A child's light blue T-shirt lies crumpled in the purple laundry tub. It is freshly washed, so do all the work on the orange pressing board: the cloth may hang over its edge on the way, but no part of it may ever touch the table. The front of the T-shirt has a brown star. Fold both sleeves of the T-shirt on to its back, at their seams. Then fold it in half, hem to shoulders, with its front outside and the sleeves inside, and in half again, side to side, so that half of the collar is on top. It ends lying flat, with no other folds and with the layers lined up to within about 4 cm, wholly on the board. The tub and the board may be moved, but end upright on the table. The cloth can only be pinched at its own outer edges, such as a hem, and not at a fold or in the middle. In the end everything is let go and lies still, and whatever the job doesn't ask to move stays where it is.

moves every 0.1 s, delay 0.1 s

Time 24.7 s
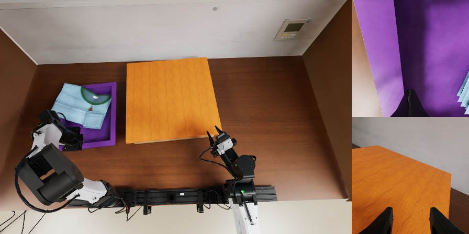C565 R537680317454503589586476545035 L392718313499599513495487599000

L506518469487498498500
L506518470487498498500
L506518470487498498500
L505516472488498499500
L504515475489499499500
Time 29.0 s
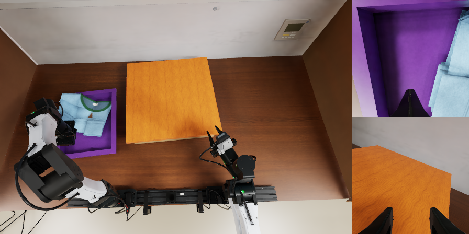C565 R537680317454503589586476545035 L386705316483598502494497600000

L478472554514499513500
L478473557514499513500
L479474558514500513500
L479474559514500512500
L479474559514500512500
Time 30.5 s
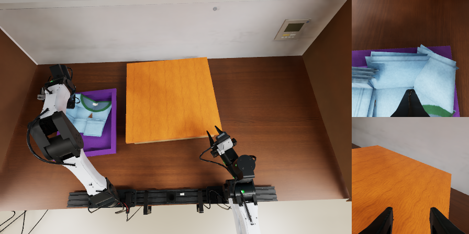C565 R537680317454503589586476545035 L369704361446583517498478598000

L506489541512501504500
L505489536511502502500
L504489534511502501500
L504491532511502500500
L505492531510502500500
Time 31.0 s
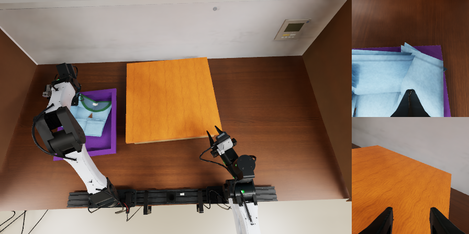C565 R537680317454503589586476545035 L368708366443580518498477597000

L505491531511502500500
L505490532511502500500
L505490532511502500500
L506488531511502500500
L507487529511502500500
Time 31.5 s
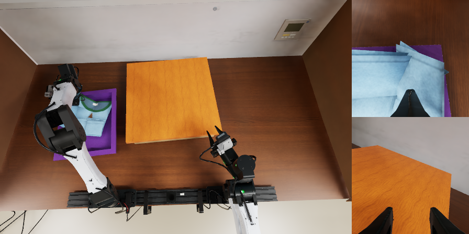C565 R537680317454503589586476545035 L367712368443580517498477597000

L507484528511503500500
L507483528511503500500
L508484527510503500500
L508484527510503500500
L508487522508503499500
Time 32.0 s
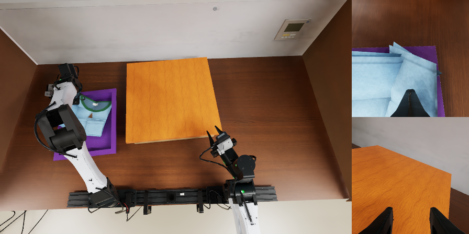C565 R537680317454503589586476545035 L367709372441578521499473596000

L507493514505502498500
L504499507503501498500
L502501503
L501502501
hold
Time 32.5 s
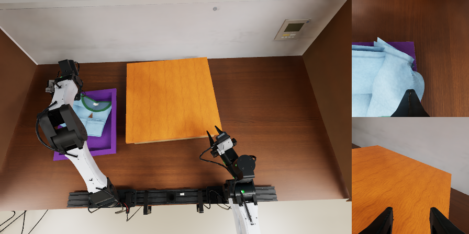C565 R537680317454503589586476545035 L369707375443578526500468595000

hold
hold
hold
hold
hold
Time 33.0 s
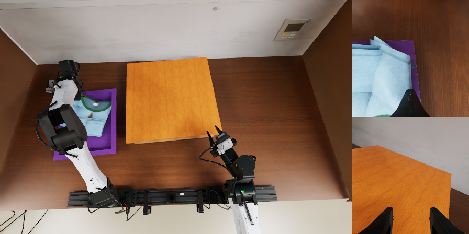C565 R537680317454503589586476545035 L369708375443578526500468595000

hold
hold
hold
hold
hold
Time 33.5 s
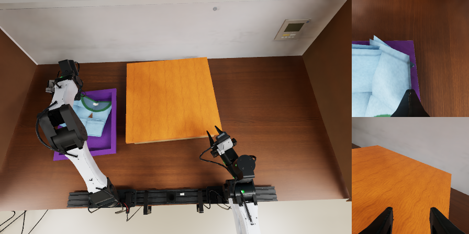C565 R537680317454503589586476545035 L369708375443578526500468595000

hold
hold
hold
hold
hold
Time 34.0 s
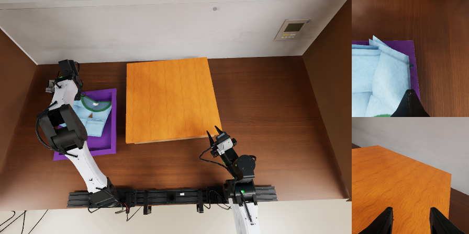C565 R537680317454503589586476545035 L369708375443578526500468595000

hold
hold
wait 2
L501496497502501500500
L501492494503502500500
L504489487508505498500
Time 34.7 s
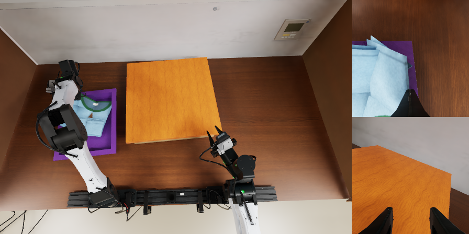C565 R537680317454503589586476545035 L369709375443578527500467595000

L504478485514508497500
L504473489512507498500
L501473488514508497500
L501480489516509497500
L503486488512509497500
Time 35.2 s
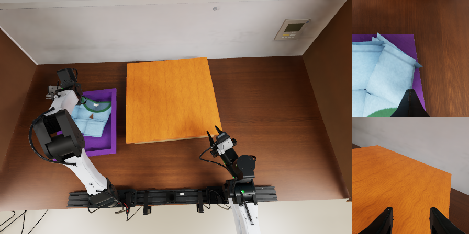C565 R537680317454503589586476545035 L371708372448573544506452587000

L504485489512509497500
L505483492514510497500
L505483492513510497500
L504483492515511497500
L505483493518512497500
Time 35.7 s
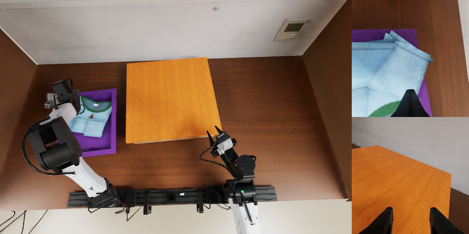C565 R537680317454503589586476545035 L372708369454568558510440579000

L506485493517512497500
L507486494515512497500
L507485497510509498500
L506484499506507498500
L503480500505505500500
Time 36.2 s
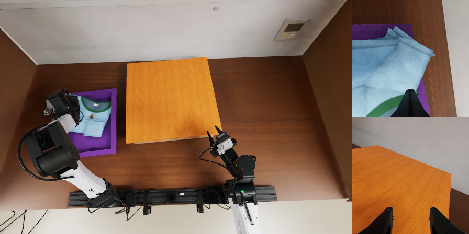C565 R537680317454503589586476545035 L373709367463559572514427567000

L500479500505503501500
L499480499505502502500
L498480498504502502500
L498484498503501502500
L499491499
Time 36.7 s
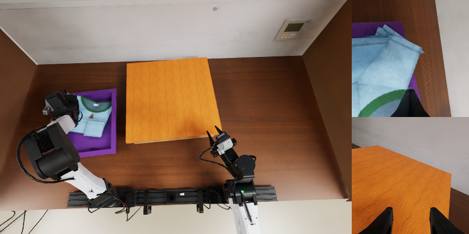C565 R537680317454503589586476545035 L373705367465556575516424563000

hold
L501503499
L501503499
L500503499
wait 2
L500504502496499502539
L499507505493499504539
L497509511489497509523
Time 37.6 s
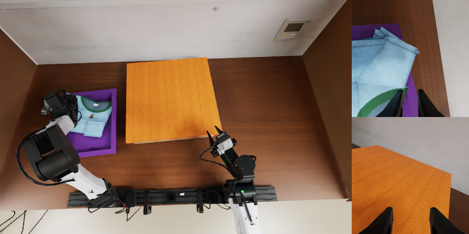C565 R537680317454503589586476545035 L374705366465558574516426565026

L494507517487496512500
L495507518490497511500
L494510515490496511500
L493511512489496510500
L495510513489496509500
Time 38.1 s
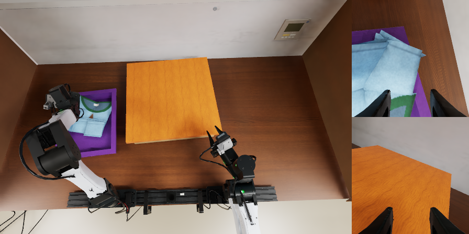C565 R537680317454503589586476545035 L373708369457563565521437575038

L495509513491497509500
L495508513492496509500
L496510512491496509500
L497510512491497508500
L497507510494498506500
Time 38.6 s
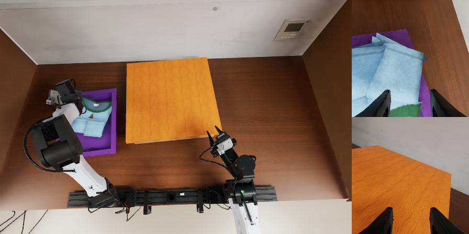C565 R537680317454503589586476545035 L372710371450566556524449582038

L497505508497498505500
L498504507498498503500
L499504508498499503500
L500504509
L500505509
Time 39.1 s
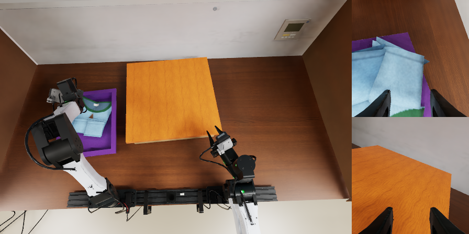C565 R537680317454503589586476545035 L371710372447566553525452584038

L501505506
L500503503
hold
hold
hold
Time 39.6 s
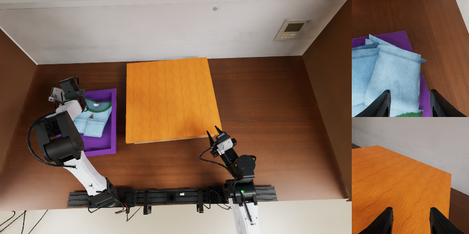C565 R537680317454503589586476545035 L371712373446566552526454585038

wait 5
L499501502502502499500
L497503504504505498500
L496506505505507498500
L498509501502507497500
L497514497499504496500
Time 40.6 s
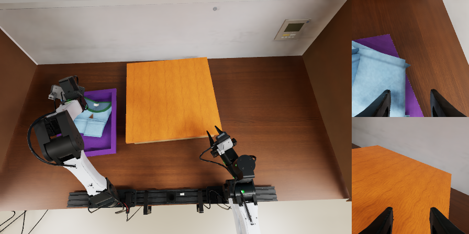C565 R537680317454503589586476545035 L371710377448562559531449580038

L496515497498502497500
L496513497499501497500
L494509499
L492505501
L492503501
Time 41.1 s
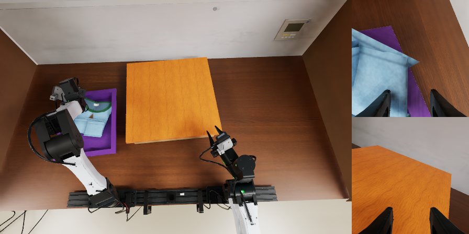C565 R537680317454503589586476545035 L371714377450564559531450581038

L492503503
L491504504
L491504503
L500500500500500500500
L500500500
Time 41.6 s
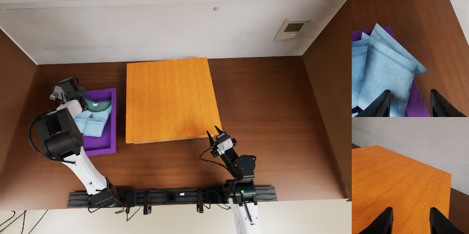C565 R537680317454503589586476545035 L370715379450564559531450581038

hold
L496500498
L496500498
L496500498
L497500499
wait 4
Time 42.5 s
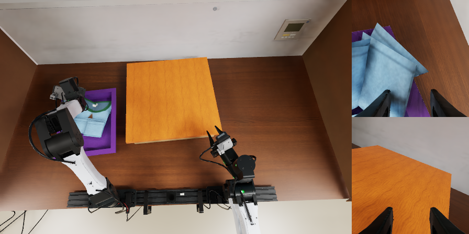C565 R537680317454503589586476545035 L370715379450564559531450581038

hold
hold
hold
hold
hold
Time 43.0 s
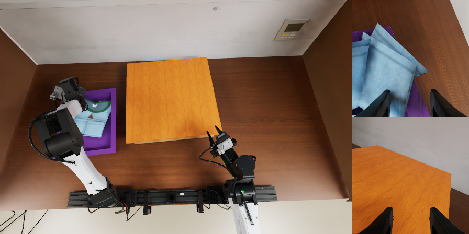C565 R537680317454503589586476545035 L370715379450564559531450581038

L499501500500500500462
L499501501500500500462
L501501503501501499484
L502501502501501499487
L502500502501501499487
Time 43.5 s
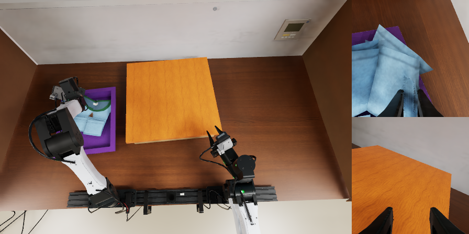C565 R537680317454503589586476545035 L370715379449564558531451581014

L502500502501501499487
L502500502
L502500501
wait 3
L502495499
L502489498502502499490
L503478495504503499490
L505468493506504499490
L507455490508505498490
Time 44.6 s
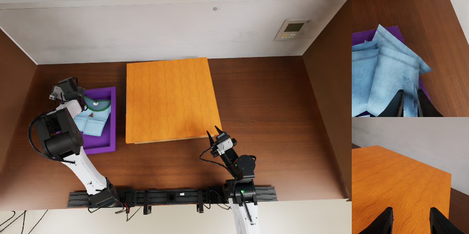C565 R537680317454503589586476545035 L370715379451564559532449580014

L506444487509504499490
L504440486510504499490
L505443485510504499490
L505459486507503498490
L507461485506504498490
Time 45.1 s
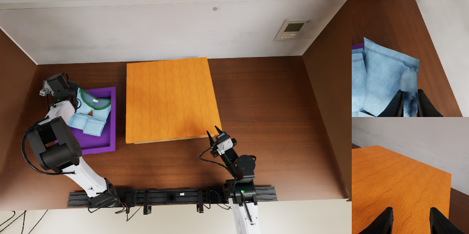C565 R537680317454503589586476545035 L372695378458556572536437569014

L507459484507504497490
L506461485507503498490
L506455485508503498490
L508454484508504497490
L506459486507504498490
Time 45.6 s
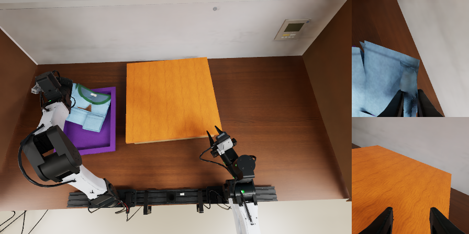C565 R537680317454503589586476545035 L374684376465552578537431562014

L506451486510504498490
L507446486511505498490
L507443485512506498490
L508437485513506499490
L509433486514507499490
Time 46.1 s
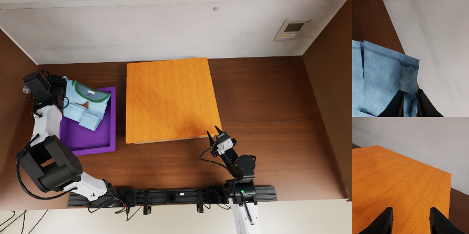C565 R537680317454503589586476545035 L376671373474546585537423553014

L510435486514507499490
L510434485514508498490
L511435484513509498490
L512437484513509498490
L514435484513509498490
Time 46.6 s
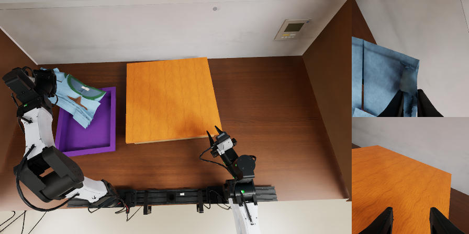C565 R537680317454503589586476545035 L377656370483536592537416539014

L515435483513510498490
L515434482513510498490
L514434480512510498490
L515435479511511497490
L515435479511511498490
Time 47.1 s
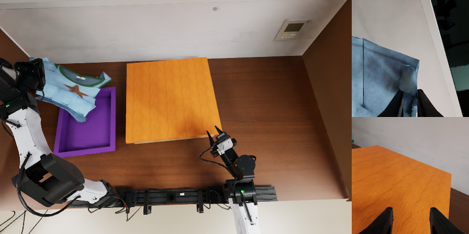C565 R537680317454503589586476545035 L379637368496524597536410524014

L515449482509509499490
L515452483508509499490
L514452482507510497490
L513444481509511498490
L510458485507509498490
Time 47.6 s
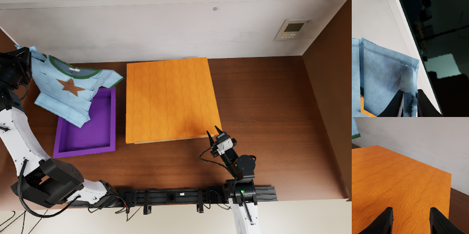C565 R537680317454503589586476545035 L382615362510511599535407507014

L510466487505509496490
L508467488504510495490
L508459486505511495490
L509466487504509496490
L512465487504510496490
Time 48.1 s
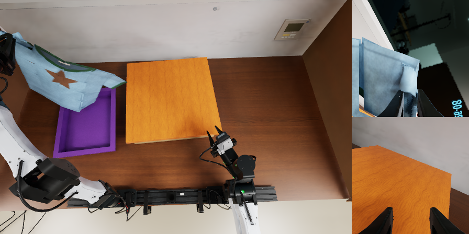C565 R537680317454503589586476545035 L384600359522502597533406494014

L512463487505511495490
L511458486505512495490
L509469487503509495490
L515469489504510494490
L519466490505512494490
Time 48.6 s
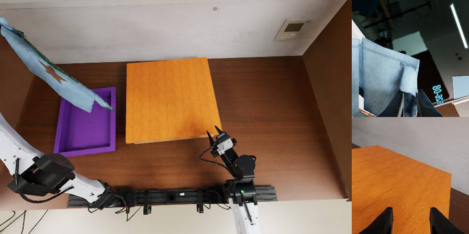C565 R537680317454503589586476545035 L388586356537492593530407480014

L520465491504513492490
L528473494502512490490
L536480498500510489490
L542483502500509489490
L534487501501506491490
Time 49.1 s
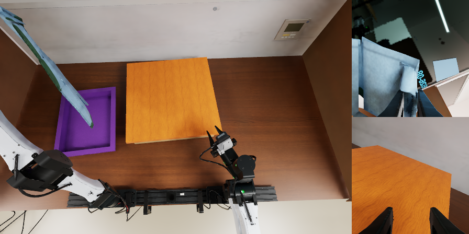C565 R537680317454503589586476545035 L398576356551484584522407469014

L536484497502503493490
L540480495503501493490
L550475494506501495490
L539476491506499496490
R501500503498500498500 L535479492506498497490
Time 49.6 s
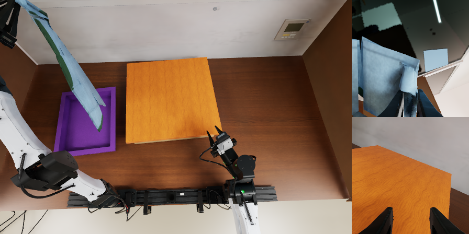C565 R537680317454503589586476545035 L411574358558481579514406467014

R502500506497499496500 L535483495505497496490
R503498509496499494500 L542485498506498496490
R502491506499499495500 L532485496506497498490
R501488509499497493500 L531484494506496498490
R503488513497496490500 L534484494506496498490
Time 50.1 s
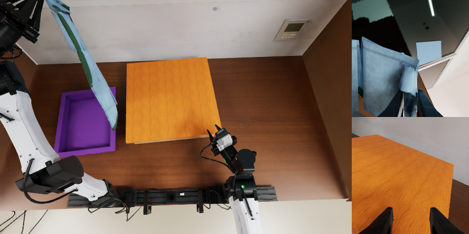C565 R538683320455513588585476547035 L427572359561477575509407464014

R504490517495496488500 L543484494506497498490
R501490512498496491500 L531485492506495499490
R502491514497494490500 L529486492505494499490
R504492518494494489500 L531488494505494499490
R505491521494493489500 L536489495505495499490
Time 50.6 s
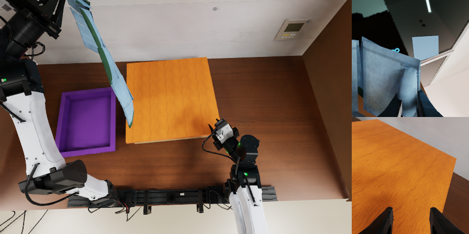C565 R540682326454530584580473553035 L443570360564475573506407463014

R505489523494492488500 L537489493505495500490
R507489526494491487500 L536488492504494500490
R505488524496491489500 L528487491505494500490
R506488525496490490500 L528484489506494500490
R506490526493489490500 L531483489506494500490
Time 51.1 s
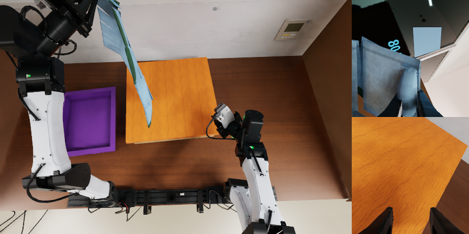C565 R543683336453550573572474564035 L460572362566475571505407463014

R506487524496489492500 L527484489506494500490
R506487526496488493500 L527484491506494500490
R507489528494487494500 L528488495504494500490
R506489527496488496500 L525490497503494500490
R508489531496487497500 L526494501502494500490
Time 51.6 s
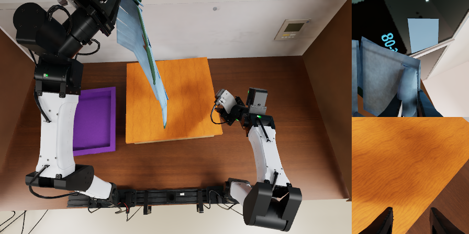C565 R546682345450564558563480575035 L475569360567473569504408460014

R509489535494486498500 L529498504502494499490
R508489534496488499500 L526498503502494499490
R508491534497488501500 L523498502502494500490
R507490530497489503500 L518495501502493500490
R508491532498490504500 L517493499502494500490
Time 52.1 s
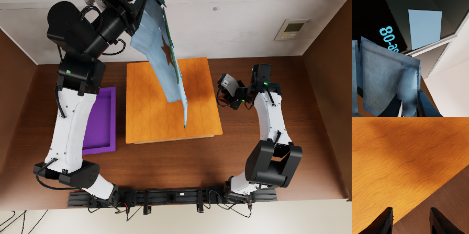C565 R550681358444573539551493586035 L490571362568473569505408460014

R506493526499491504500 L514494499502495500490
R504493519501493504500 L507495499501495500490
R503493515501494504500 L505497499501495500490
R503493513500495504500 L505496497501495500490
R503495514501495504500 L505495496501496500490
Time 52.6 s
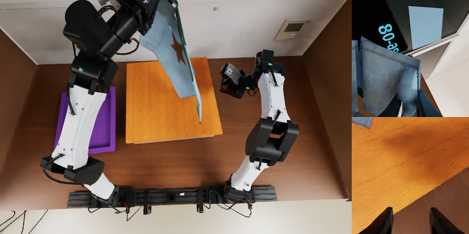C565 R552679365440574531544499590035 L496571362567473569505408460014

R503497513501496504500 L504495496502496500490
R503497511500496504500 L503496497501496500490
R503497511499496505500 L504497497501496500490
R503497512500497505500 L505497498501496500490
R502498510501498504500 L502496497501496500490
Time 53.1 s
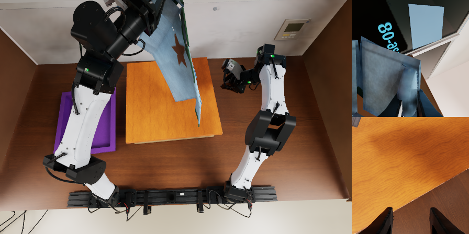C565 R553679369437573527541502591035 L499572362567473570505409460014

R501498506501498503500 L499494496501496500490
R500497503501499503500 L496493495502496500490
R500498503501499503500 L496492494502497500490
R500499502501499503500 L496493495502497500490
R500499502501499503500 L497493495501497500490
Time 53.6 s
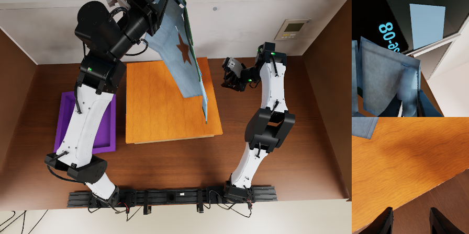C565 R554679370437573526540502592035 L500572363566474570506409460014

R500499502501499503500 L497494495
L497494495
L497497497
L498497496
L498497496
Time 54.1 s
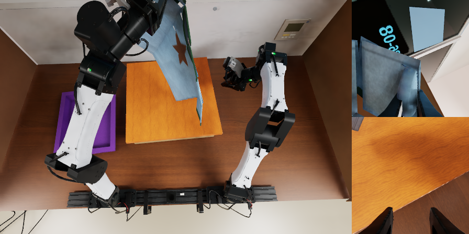C565 R554679371435571526539502592035 L499571363564473572507409460013

L499497495
L499496495
L499496495
L498496496
L498496496
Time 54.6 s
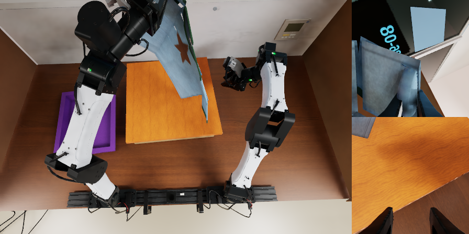C565 R554678371434571526539502592035 L500572363564474572507409460013

L499497496
L499498498
hold
L501503502
L501503503
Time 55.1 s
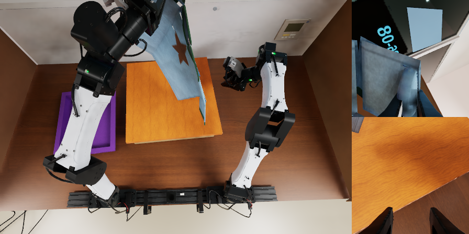C565 R554678371434571526539502592035 L499570361564473572507409459013

L501503503
L501503502
L501503502
L501503502
L501503502
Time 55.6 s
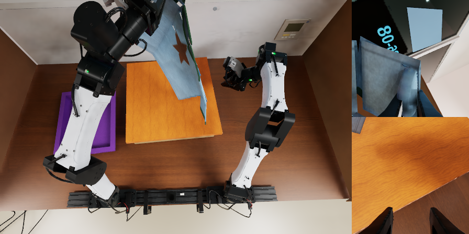C565 R554678371434571526539502592035 L499570361564473572507409459013

L501503502
L501503502
L501503503
L501502502
L501502502
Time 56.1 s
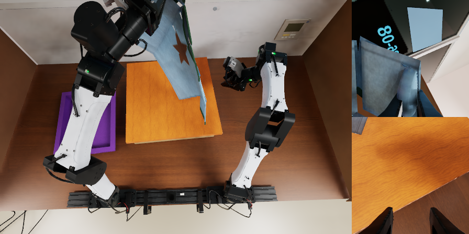C565 R554678371434571526539502592035 L499570361564473572507409459013

L501502502
L501502502
L501502502
L501502502
L501502502
